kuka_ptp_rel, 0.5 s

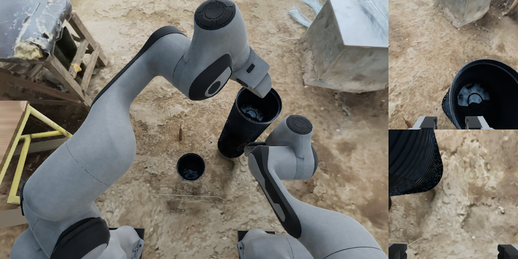R joints 1 -37 -1 -158 0 121 46, 334 -308 320, 0 0 -100, 0 -100 0, 78. L joints -27 7 -19 -78 -1 108 44, 468 -152 622, 25 -32 -91, -70 -71 6, 24. Camera 79 -36 1104, 42 2 -91, 2 -100 -2

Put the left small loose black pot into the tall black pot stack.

R: GRIP(78.0)
L: PTP_REL {A1 -0.11, A2 0.05, A3 0.09, A4 0.06, A5 -0.01, A6 0.05, A7 -0.03}
L: GRIP(23.7)
